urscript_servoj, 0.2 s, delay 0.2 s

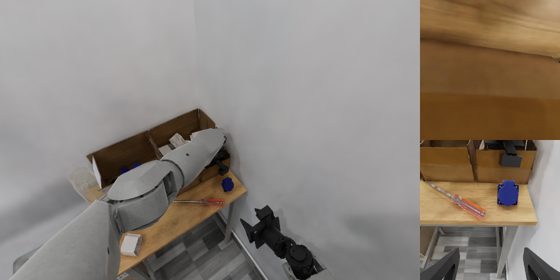R joints 22 -18 17 109 -4 -17 12, 445 -79 107, 76 49 -42, 55 -84 1, 63. L joints 57 6 -81 -30 -42 -14 68, 714 84 27, 4 22 -97, -68 72 14, 15. Torso joints -205. Base. Camera 158 58 836, 67 1 -75, 1 -100 0
servoj([0.3850, -0.3192, 0.2901, 1.9053, -0.0737, -0.2934, 0.2124]) # right
rq_move(76) # right
servoj([0.9924, 0.1031, -1.4099, -0.5319, -0.7310, -0.2461, 1.1841]) # left
rq_move(212) # left
set_torso([-0.205])
set_base([0.000, 0.000, 0.0000])

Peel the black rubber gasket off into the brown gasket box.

rq_move(73) # right
servoj([0.9899, 0.1088, -1.4104, -0.5383, -0.7310, -0.2425, 1.1869]) # left
rq_move(214) # left
set_base([0.000, 0.000, 0.0005])
